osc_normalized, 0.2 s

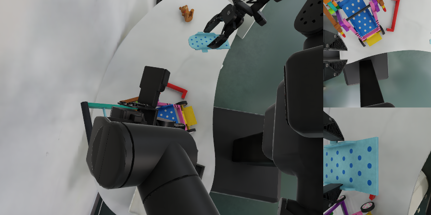R 244 -345 176, 49 36 -80, -29 93 24, 80. L 309 67 396, -38 -26 -89, -92 12 36, 18. Camera 329 160 963, 5 -23 -97, -98 -21 0

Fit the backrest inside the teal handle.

[0.013, 0.096, 0.045, 0.021, -0.020, 0.051, 0.28, -0.031, -0.028, -0.002, 0.043, -0.010, -0.079, 0.68]
